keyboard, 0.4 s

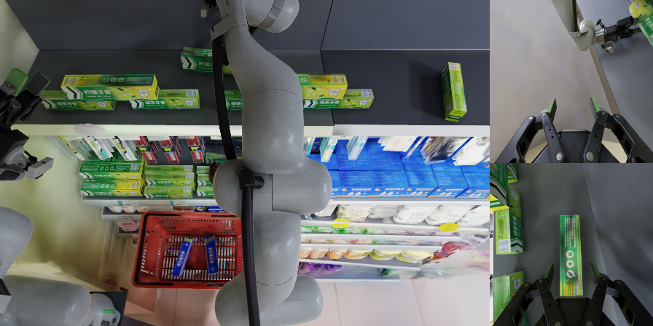R -72 644 749, -49 87 6, 14 1 99, 79. L -369 400 416, 65 -43 62, -16 72 67, 76. Camera 1175, 0 86 51, 100 0 0

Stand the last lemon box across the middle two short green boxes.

R> x59 L> x1
